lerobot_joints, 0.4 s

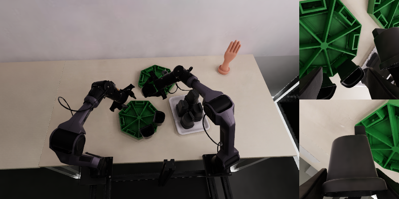R joints 28 122 -94 54 56 44, 368 50 179, 1 74 -67, -70 -48 -54, 59. L joints -19 84 -63 -23 57 -46, 290 145 191, 19 -43 -88, 59 -67 46, 62. Camera -178 41 1010, 50 0 -86, -1 -100 -1
{"right_j1.pos": 28.2, "right_j2.pos": 122.2, "right_j3.pos": -93.6, "right_j4.pos": 54.3, "right_j5.pos": 56.3, "right_j6.pos": 44.3, "right_grip.pos": 60, "left_j1.pos": -18.9, "left_j2.pos": 83.7, "left_j3.pos": -63.2, "left_j4.pos": -22.6, "left_j5.pos": 57.3, "left_j6.pos": -46.5, "left_grip.pos": 62}

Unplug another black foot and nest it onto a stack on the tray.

{"right_j1.pos": 26.0, "right_j2.pos": 117.5, "right_j3.pos": -86.6, "right_j4.pos": 57.2, "right_j5.pos": 57.6, "right_j6.pos": 18.6, "right_grip.pos": 46, "left_j1.pos": -12.9, "left_j2.pos": 88.0, "left_j3.pos": -66.7, "left_j4.pos": -39.7, "left_j5.pos": 64.4, "left_j6.pos": -35.8, "left_grip.pos": 62}
